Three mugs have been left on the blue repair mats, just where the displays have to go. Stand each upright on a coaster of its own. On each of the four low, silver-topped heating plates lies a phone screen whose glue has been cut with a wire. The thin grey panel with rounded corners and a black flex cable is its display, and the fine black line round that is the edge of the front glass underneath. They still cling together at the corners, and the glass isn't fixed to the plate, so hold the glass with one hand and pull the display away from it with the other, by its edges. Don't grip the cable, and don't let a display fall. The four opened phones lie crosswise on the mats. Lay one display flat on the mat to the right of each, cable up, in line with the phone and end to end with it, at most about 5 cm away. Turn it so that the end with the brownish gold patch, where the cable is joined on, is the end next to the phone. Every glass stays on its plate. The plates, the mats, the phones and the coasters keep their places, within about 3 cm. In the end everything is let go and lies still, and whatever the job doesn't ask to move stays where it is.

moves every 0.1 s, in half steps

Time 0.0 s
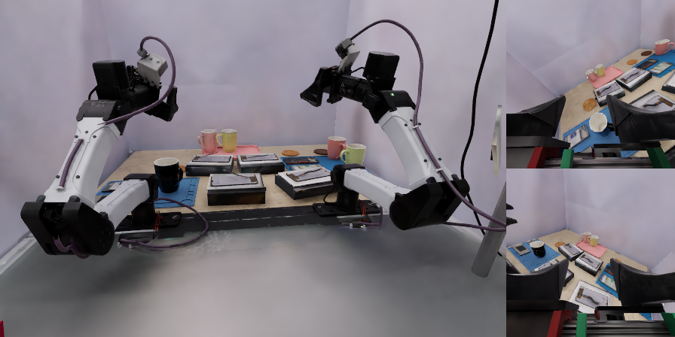C522 R544515455434479572575484564086 L432520448528485595590539480086

R505494527492508501460 L501500506491500493500
R509488554484516500460 L502500514482500486500
R521484605468530500460 L507500527464500469500
R532474643459542503483 L508496535453498458500
R544474661459548503487 L511496540444496450500
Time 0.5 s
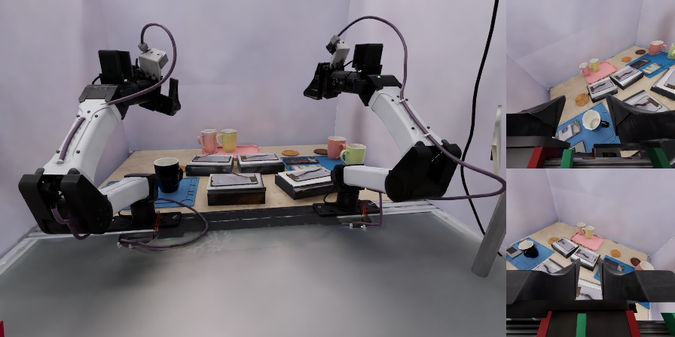C522 R545517468440493580580492559036 L432521453527497596593527474086

R552480664461552503500 L511500544440492446500
R564490659467552504500 L511506544441486444500
R571490654473554503500 L508508545441482444500
R576500649478552501500 L508510545440478446500
R576504647480550499500 L508508547440476446500
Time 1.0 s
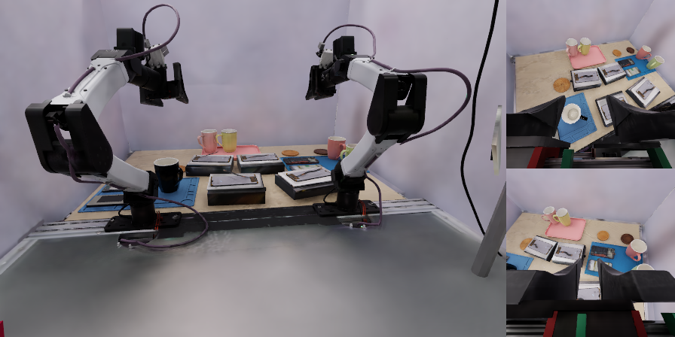C522 R554527503468529590595508531032 L434523466526531591596482479086

R581512641482548500500 L510510552442472448500
R587518640484548498500 L509514554442468448500
R588524630488546496500 L507518553442464452500
R588530628489544495500 L507520555441462454500
R592544619489544495500 L505522555443458456500
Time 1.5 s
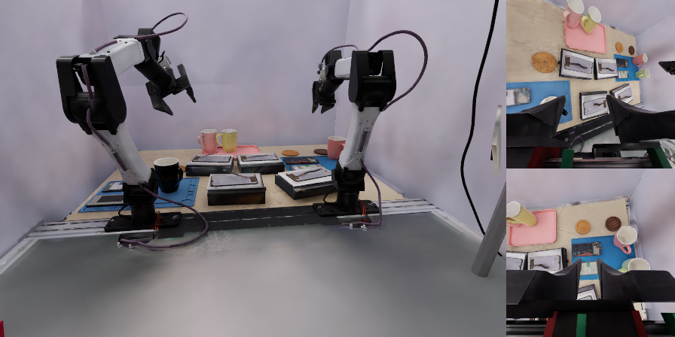C522 R568544528492552585600508504032 L436530481524560576588453509086

R596550615489544493500 L505524557445456459500
R599560606489542493500 L505534559442452462500
R600564602489542491500 L504542561442450464500
R593556595495536491500 L502548561442448468500
R585546590499530492500 L503554559441446470500
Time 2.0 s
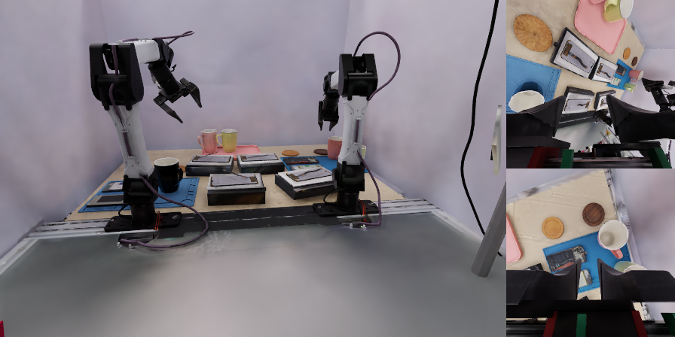C522 R583565543511568573598503483032 L438540494522579557571447546086

R558508566509520493500 L501560555441444474500
R538472549515514494500 L499566554440442478500
R522448533521510495500 L498576548440442482500
R514438530523508495500 L496582546439440486500
R513442528521506497500 L495590540439440490500
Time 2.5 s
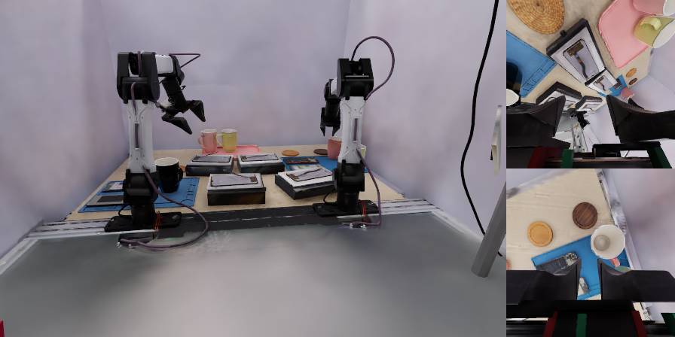C522 R589573548517570569597500476032 L439559509520594527540467585086

R511446524519506496500 L495594536439438492500
R509450521516504498500 L492600527438438498500
R508460515512504498500 L492606519436436500500
R505474507508502499500 L492568503453454504500
R504484499 L491530489469470504500
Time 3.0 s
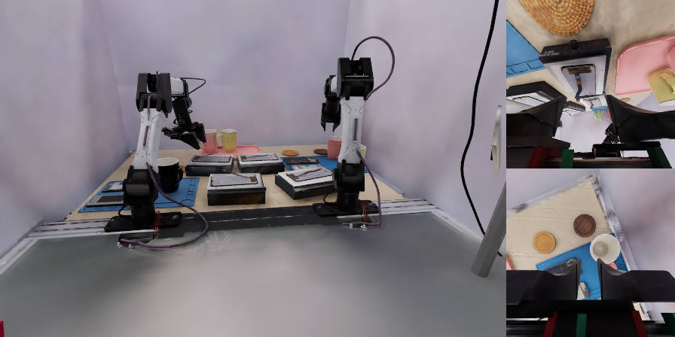C522 R590568552519565574597501474032 L439581517519598500510498600086

R501490496 L491492479485484504500
R501492496 L492472481496490503500
R501496496 L492474485498494504500
R501504496 L492474483
R501508496 L492474485
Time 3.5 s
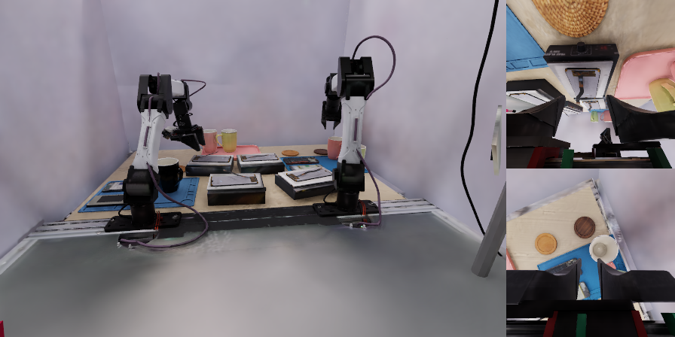C522 R590566552520563575596501474032 L438582515518598495504504600086

R498508498 L493476489
R498508498 L497476496
R496508498 L498480500
R496508498 L498488502
R498508498
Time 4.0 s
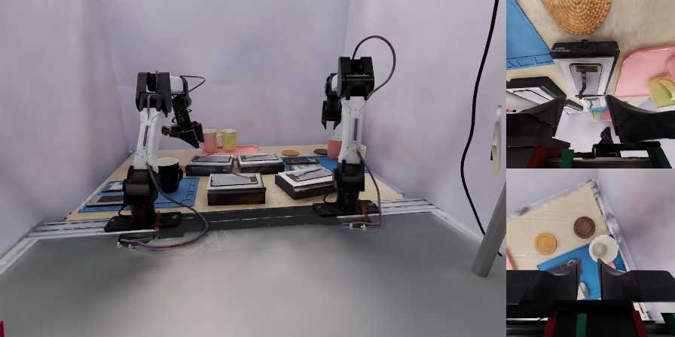C522 R591566552520563575596501473032 L438578514517599497504502600086

R496508498 L500506502
R498506498 L500508502
R498508498 L500508502
R498508498 L500508502
R498506498 L500508502
R498506498 L500506502
R498506498 L500506502
R498506498 L500506502
R498506498 L500506502
R501518504498494500500 L500506502
R502532512498490500500 L500506502
R509554527498480500500 L500506500
R514572544500474500500 L500506500
R516584548498476500500 L500506500
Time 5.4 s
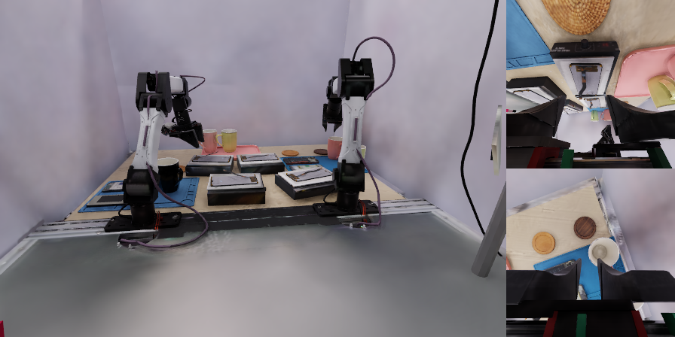C522 R592571554515564575598501479032 L438578514517599497504502600086

R511586544498482500500 L500506500
R501570536500488500500 L500506500
R498554534504490499500 L500506500
R498542528504494499500 L500506500
R499538520504494499500 L500504500
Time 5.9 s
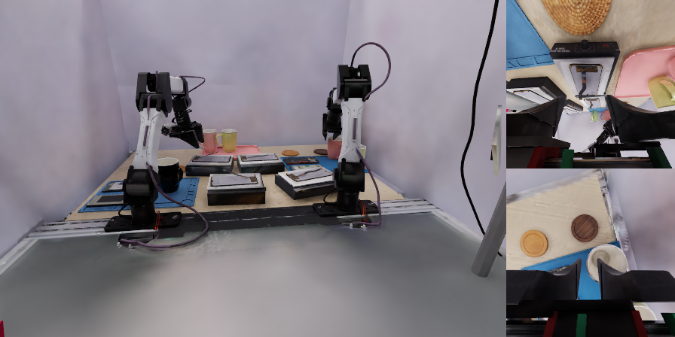C522 R593581558511565575599501484032 L438578514517599496504503600086

R500530514
R498524512
R498520512
R499520510
R499522508498498500468
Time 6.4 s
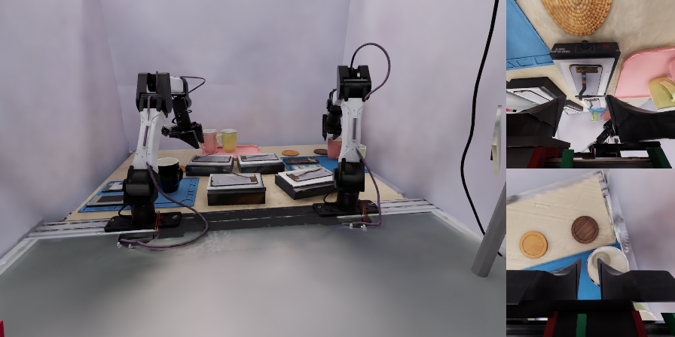C522 R593582559511563577599501485027 L438579514517598496504503600086

R499522508498498500468
R499522506498498500478
R499518504498500500494
R499518504498500502494
R499518504498500502494
R499518504
R499516504
R499518504
R499518504
R499518504
R499518504
R499518504
R499518504
R499518504
R499518504
R499518504
R499518504
R499518504
R499506504
R499496504
R499476504
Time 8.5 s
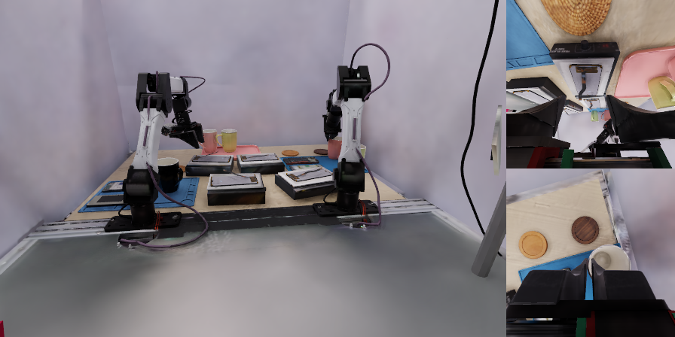C522 R593582559511563577599501486007 L438578514517599496504503600086

R499456504
R496424512
R492392519
R473384557
R460384594508500499494
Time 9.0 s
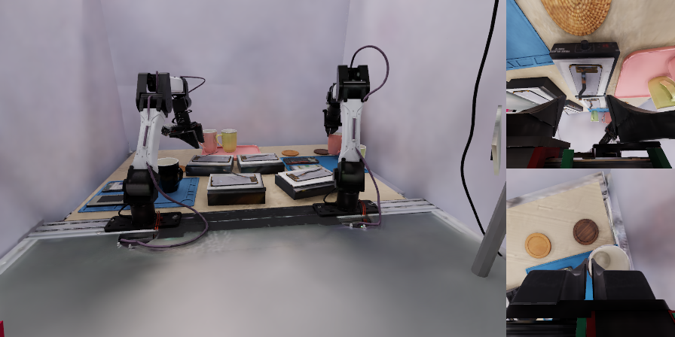C522 R593575564510567574599501486007 L438578514517599496504503600086

R449414612508500497494
R442450607
R457476571
R480482546500508498494
R502474529504510499494
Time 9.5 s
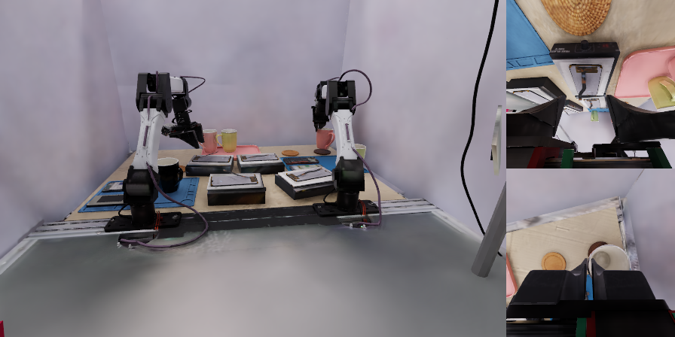C522 R583576582506568573600502491006 L438578514517599496504503600086

R510460530508510497494
R513444526515510496494
R510436519515508496494
R509432509515508496494
R509430509515508496494
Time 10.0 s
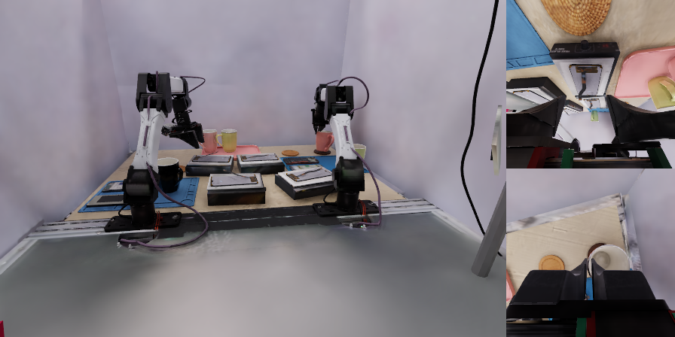C522 R584580584506570571599502489006 L438578514517599496504503600086

R509428511515508496494
R509428511515508496494
R507434511515506496494
R505456507511504495494
R502478498506502499494
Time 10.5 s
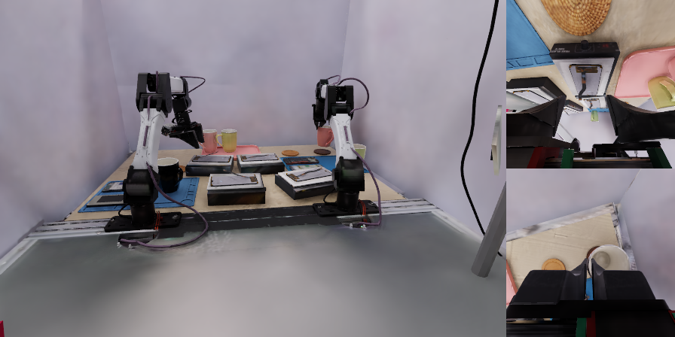C522 R585574586510566574599501486006 L438578514517599496504503600086

R498480498
R496480499
R496476499
R496470501506498499494
R498472502506498499494
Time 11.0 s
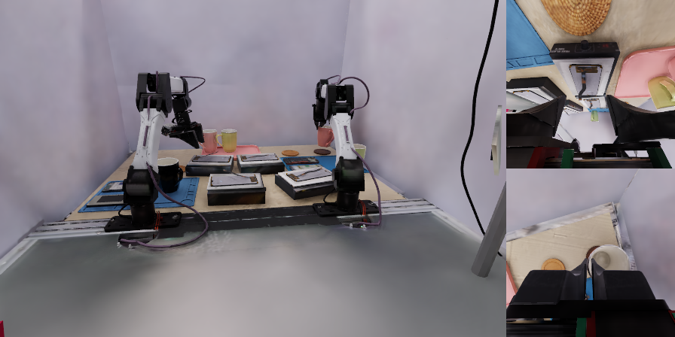C522 R586573586511566575599501485006 L438578514517599496504503600086

R498482502
R498494502
R496506501
R498514500
R496514499
R498514500
R498514500
R498514500
R498514500
R498514500
R498514500
R498526502
R499536504
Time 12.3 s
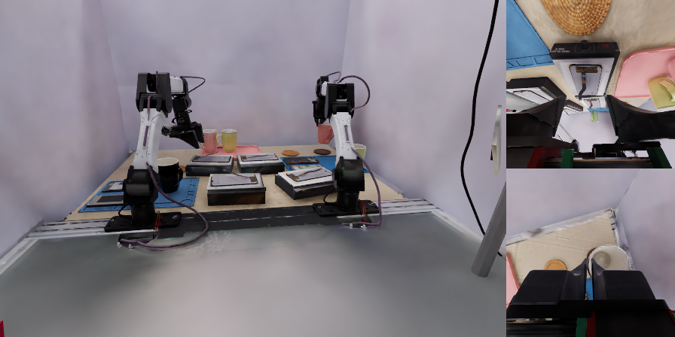C522 R585570586511564576599501486006 L438578514517599496504503600086

R499550504
R501556504
R501548506
R501530508
R500510512508500501494
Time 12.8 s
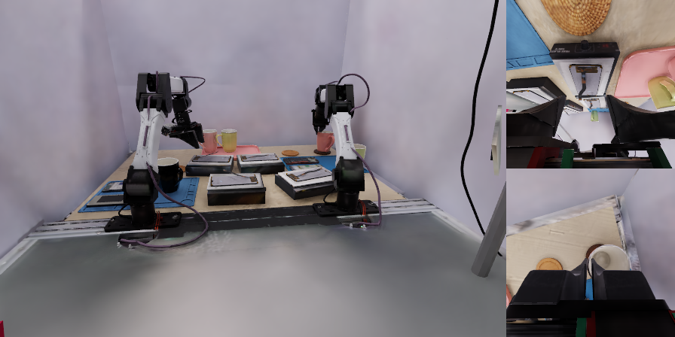C522 R585581585510568573599500486006 L438578514517599496504503600086

R500502514510500499494
R501498510508500499494
R501502506
hold
R500504498
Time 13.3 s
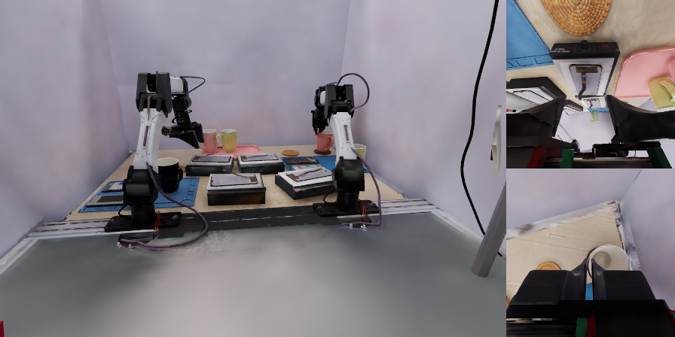C522 R585581587510565576599500486006 L438578514517599496504503600086

R501506496
R501506494
R501504494500500502520
R501504492498500502520
R501504492498502502519
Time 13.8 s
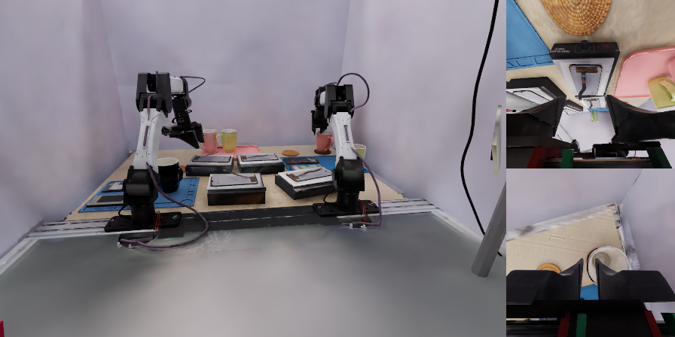C522 R585581588511563577599500486024 L438578514517599496504503600086

R499504490
R500496486
R500484484
R499460480
R497446475
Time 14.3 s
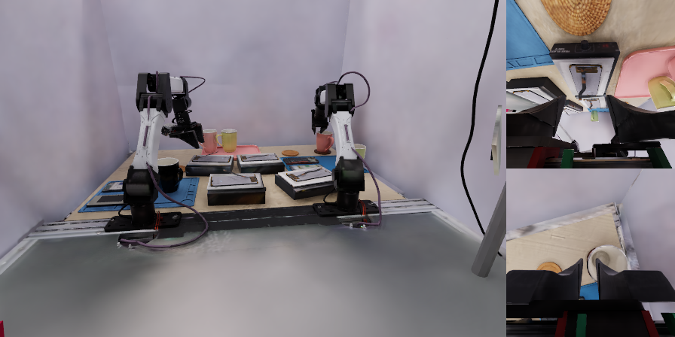C522 R585580587511563577599500486025 L438578514517599496504503600086

R497436463
R495430457
R497430441496502501506
R501436426496504503506
R513466397494512503505
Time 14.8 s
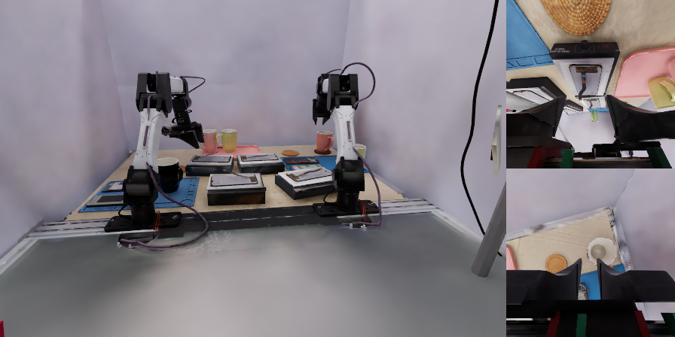C522 R585566580511562578599500486030 L438578514517599496504503600086

R526492378492520503500
R542514362494528503500
R552514362500532502500
R564512359504536501500
R572504360506540501500
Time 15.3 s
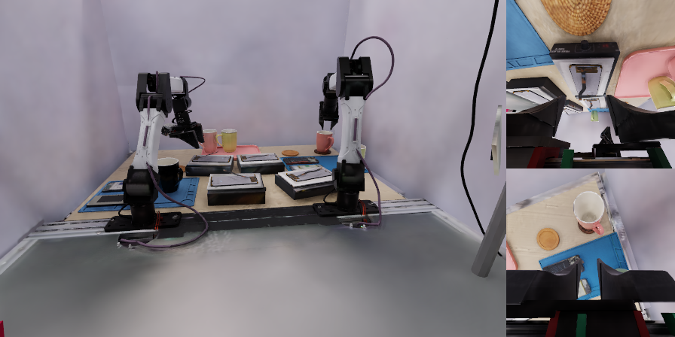C522 R588566548519566573597500475031 L438578514517599496504503600086

R572502360506540499500
R568506360506540501500
R561516369502534500500
R558524376500530500500
R542524425498522502500
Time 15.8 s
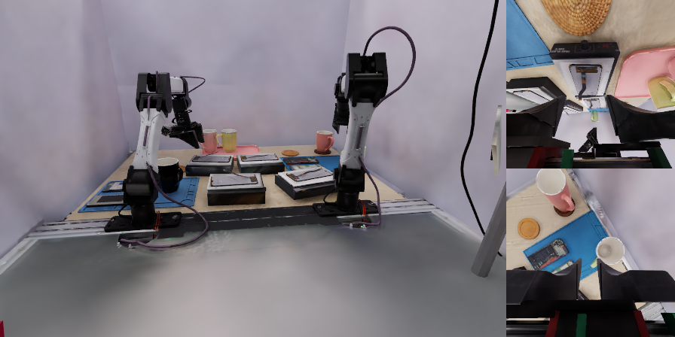C522 R598565521532562571591501458031 L438578514517599496504503600086

R527524463496514501500
R517522494494510503500
R512528500492508503500
R512528498492508503500
R512528498492508503500
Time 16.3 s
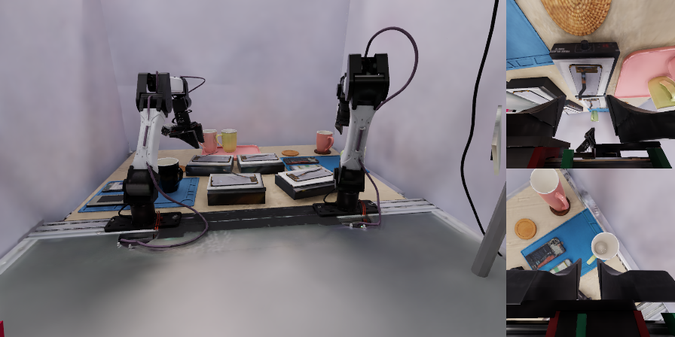C522 R599564518534561571590501456031 L438578514517599496504503600086

R512526500492506503500
R510522499494506501500
R506512499
R502502498
hold
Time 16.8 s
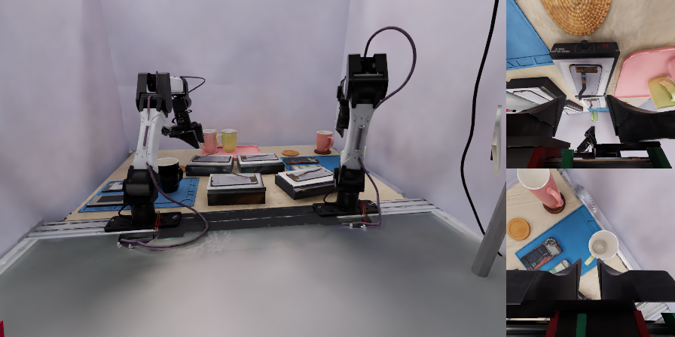C522 R600567518536564568588500453031 L438578514517599496504503600086

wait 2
R505510509
R510520519
R521540537
R530558552
R529564554
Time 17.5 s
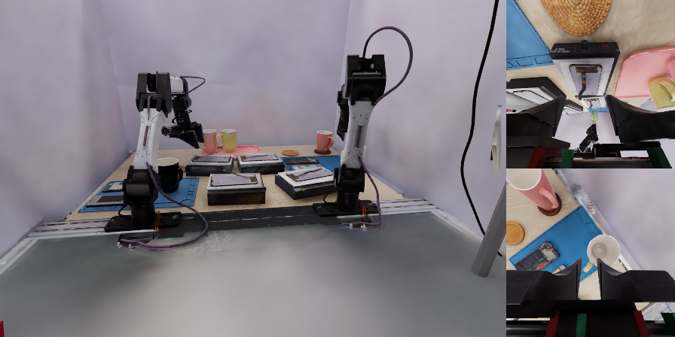C522 R604574522537565566587500451031 L438578514517599496504503600086

R522558549
R513546542504492499500
R509536537506492499500
R504528529506492499500
R499524520504492501500
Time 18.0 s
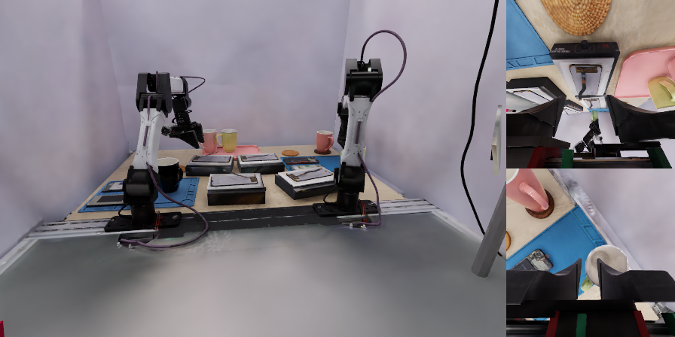C522 R607584527538565566587499450031 L438578514517599496504503600086

R496514514504492501500
R495504511504492501500
R495502509502492500500
R495504507502492500500
R495504505500492502469
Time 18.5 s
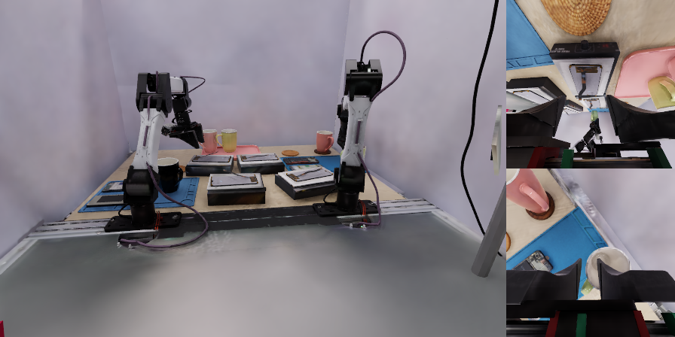C522 R607584528538564567587500451031 L438578514517599496504503600086

R493504505500492502469
R496504503500494502478
R498504502500496500491
R498504502500498500491
R498502502500498500491
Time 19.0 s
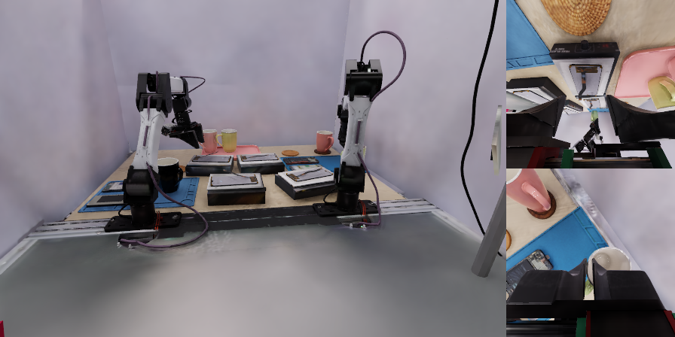C522 R607585529537564568588500452010 L438578514517599496504503600086

R498504502
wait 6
R500492502
R500482502
R500460502
R500438502
R487404508500498502491
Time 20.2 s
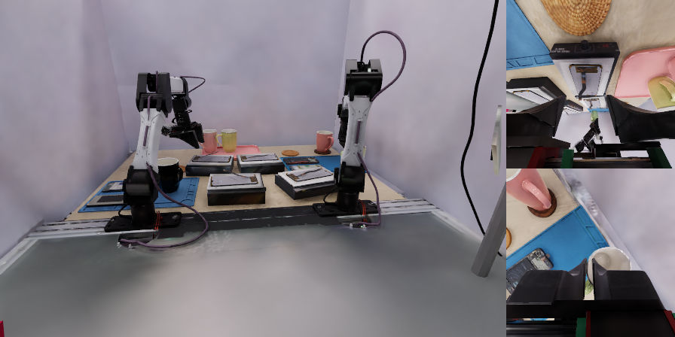C522 R606584528535566567589500454010 L438578514517599496504503600086

R475372519502496500491
R439372549506488497491
R404388570511482495491
R369422580508474497491
R361450581504474497491
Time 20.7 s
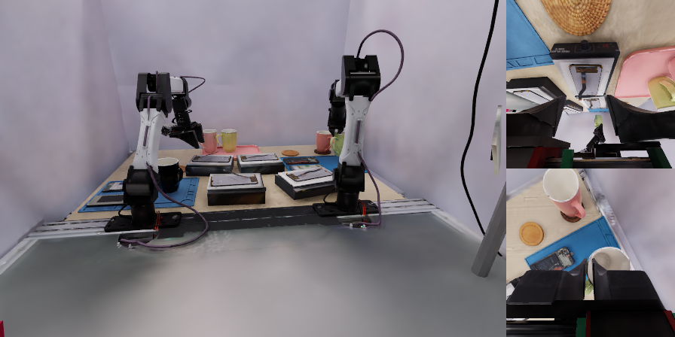C522 R594572537526566571594501465010 L438578514517599496504503600086

R371460578504480497491
R379452581506482497491
R380440587513484496491
R379432591515482496491
R377432591515482496491
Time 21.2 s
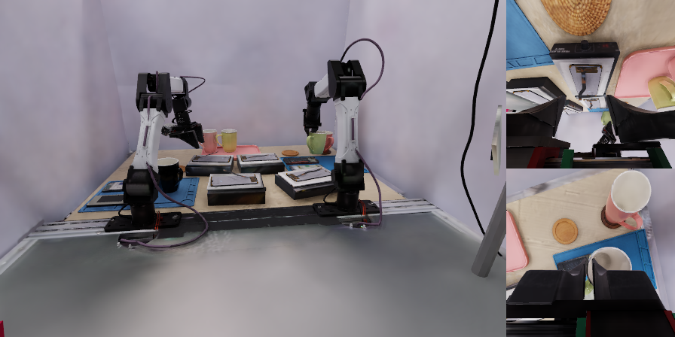C522 R565575554509568572599502486010 L438578514517599496504503600086

R376436589513482496491
R376440587512480498491
R376442585510480497491
R408452571510486497491
R438460559508490497491
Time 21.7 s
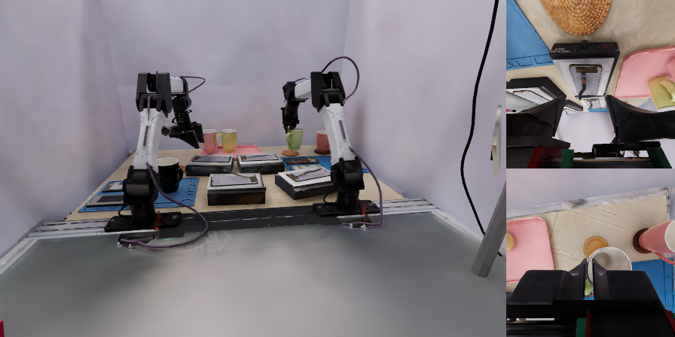C522 R543576570499567574600502500010 L438578514517599496504503600086

R471468541508496497491
R487468535508500497491
R495456526510500497491
R496442518512500498491
R496428512514500498491
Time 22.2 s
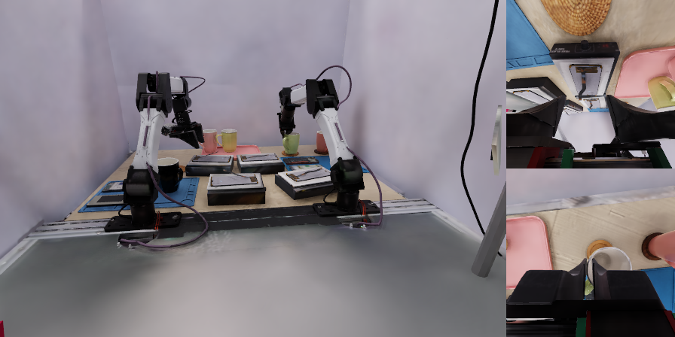C522 R539583575498569572600501502010 L438578514517599496504503600086

R496420512516502500491
R496420512516502500491
R496420512516502500491
R498424512516502500491
R499438508512502500491
